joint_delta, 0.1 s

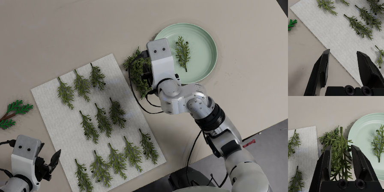R joints -43 -13 10 -5 79 61 -73, 394 -86 121, 80 -3 -60, -7 -100 -4, 29. L joints 6 80 4 -9 -53 33 -40, 283 231 88, 55 -49 -67, -66 -75 1, 42. Camera 89 54 926, 27 -11 -96, -36 -93 0

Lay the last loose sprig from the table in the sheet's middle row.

R504556549499495499465471 L500500500500500500500501
